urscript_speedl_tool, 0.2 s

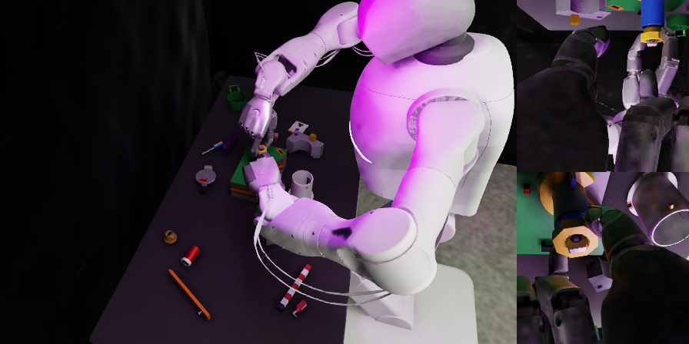R 6 854 908, 0 100 3, 73 -2 68, 31, tips -50 -74 200, -47 -114 200, -28 -77 98, -6 -78 91, 12 -85 82. L 26 814 774, 2 75 66, -59 -53 61, 43, tips -51 71 198, -49 123 198, -26 79 99, -6 81 93, 13 87 83. Camera 994, 0 72 69, 100 0 0

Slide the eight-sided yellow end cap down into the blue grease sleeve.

speedl(in_tool([-0.002, 0.003, 0.014, 0.00, 0.00, 0.00]), a=5) # right
rq_move(255) # right
set_thumb([0.000, 0.000, 0.000]) # right
set_index([0.000, 0.000, 0.000]) # right
set_middle([0.000, 0.000, 0.000]) # right
set_ring([0.000, 0.000, 0.000]) # right
set_little([0.000, 0.000, 0.000]) # right
speedl(in_tool([0.000, 0.000, 0.000, 0.00, 0.00, 0.00]), a=5) # left
rq_move(135) # left
set_thumb([0.000, 0.000, 0.000]) # left
set_index([0.000, 0.000, 0.000]) # left
set_middle([0.000, 0.000, 0.000]) # left
set_ring([0.000, 0.000, 0.000]) # left
set_little([0.000, 0.000, 0.000]) # left
